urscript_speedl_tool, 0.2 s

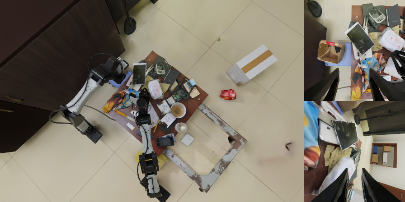R -52 1163 249, 2 48 88, 8 -88 47, 27. L -195 1053 334, 27 91 32, 77 0 -64, 59. Camera 1282, 0 99 15, 100 0 0

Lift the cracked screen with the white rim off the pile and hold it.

speedl(in_tool([-0.009, -0.099, 0.135, -0.05, -0.03, 0.15]), a=5) # right
rq_move(180) # right
speedl(in_tool([0.000, 0.000, 0.000, 0.00, 0.00, 0.00]), a=5) # left
rq_move(103) # left
